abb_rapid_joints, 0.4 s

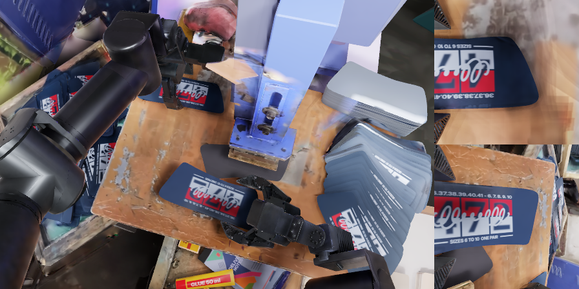R joints 12 -20 27 -125 32 28 59, 305 25 58, 23 70 -67, 97 -16 17, 89. L joints -54 20 -49 -48 -33 15 -76, 569 205 3, 2 -13 -99, -100 2 -2, 93. Camera 171 25 841, 31 7 -95, 23 -97 0
T_ROB_R: MoveAbsJ [11.9,-19.8,26.6,-125.1,32.4,28.3,58.9], vmax, fine, tool0;
T_ROB_R: g_MoveTo 88.9;
T_ROB_L: MoveAbsJ [-54.1,19.5,-48.8,-48.0,-33.0,15.3,-75.7], vmax, fine, tool0;
T_ROB_L: g_MoveTo 93.1;

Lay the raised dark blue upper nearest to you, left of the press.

T_ROB_R: MoveAbsJ [11.9,-19.7,26.8,-125.0,32.4,28.3,59.0], vmax, fine, tool0;
T_ROB_R: g_MoveTo 85.9;
T_ROB_L: MoveAbsJ [-50.5,25.5,-44.8,-58.1,-28.3,13.0,-79.9], vmax, fine, tool0;
T_ROB_L: g_MoveTo 93.2;
